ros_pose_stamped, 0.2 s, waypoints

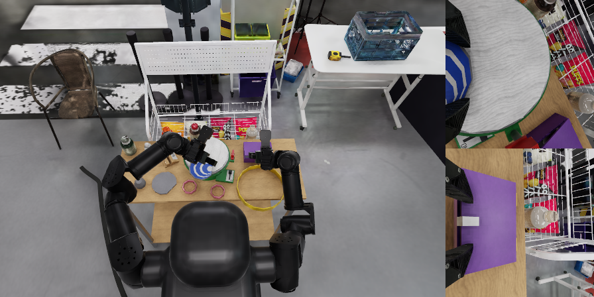R 592 -241 172, 61 -1 -79, -1 -100 1, 58. L 546 26 197, 37 -21 -90, -50 -87 0, 70. Camera -147 -31 1361, 54 -1 -84, -2 -100 1
right_pose: {position: {x: 0.5917, y: -0.2414, z: 0.1722}, orientation: {x: 0.946, y: -0.006, z: 0.323, w: 0.006}}
right_gripper: {position: 0.0577}
left_pose: {position: {x: 0.5461, y: 0.0260, z: 0.1967}, orientation: {x: 0.942, y: -0.254, z: 0.213, w: 0.055}}
left_gripper: {position: 0.0701}

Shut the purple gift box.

right_pose: {position: {x: 0.5863, y: -0.2386, z: 0.1558}, orientation: {x: 0.946, y: -0.004, z: 0.324, w: 0.004}}
right_gripper: {position: 0.0567}
left_pose: {position: {x: 0.5432, y: 0.0257, z: 0.1937}, orientation: {x: 0.942, y: -0.254, z: 0.210, w: 0.057}}
left_gripper: {position: 0.0700}
